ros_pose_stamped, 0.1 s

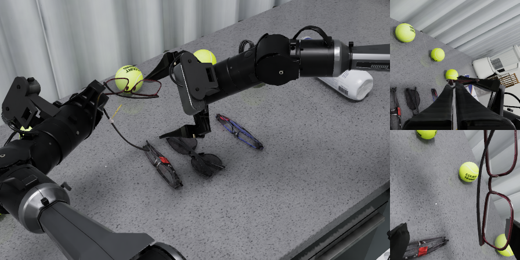R 378 33 186, 64 51 -57, 75 -29 59, 100. L 398 140 241, 54 -81 -22, -32 -44 84, 2. Camera -174 404 724, 58 -47 -67, -63 -78 0
right_pose: {position: {x: 0.3779, y: 0.0329, z: 0.1855}, orientation: {x: 0.656, y: 0.596, z: 0.463, w: 0.030}}
right_gripper: {position: 0.0998}
left_pose: {position: {x: 0.3975, y: 0.1396, z: 0.2413}, orientation: {x: 0.780, y: 0.018, z: 0.333, w: 0.530}}
left_gripper: {position: 0.0024}

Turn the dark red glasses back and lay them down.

right_pose: {position: {x: 0.3385, y: 0.0431, z: 0.1678}, orientation: {x: 0.661, y: 0.600, z: 0.450, w: 0.023}}
left_pose: {position: {x: 0.3973, y: 0.1394, z: 0.2413}, orientation: {x: 0.780, y: 0.019, z: 0.333, w: 0.530}}
left_gripper: {position: 0.0000}
